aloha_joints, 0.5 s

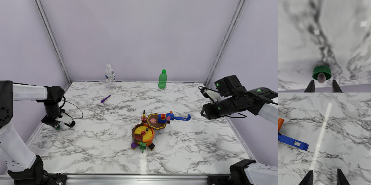R joints 20 59 54 -54 3 3, 247 -317 186, 51 14 -85, 27 -96 1, 29. L joints 4 98 56 -46 -14 103, 285 463 34, 2 26 -96, -99 14 1, 27. Camera -174 1 659, 77 -1 -64, 0 -100 1
[0.067, 1.710, 0.979, -0.808, -0.253, 1.793, 0.29, 0.354, 1.034, 0.949, -0.937, 0.047, 0.060, 0.31]

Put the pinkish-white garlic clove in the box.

[0.072, 1.732, 0.970, -0.774, -0.260, 1.788, 0.29, 0.354, 1.034, 0.949, -0.937, 0.047, 0.060, 0.32]
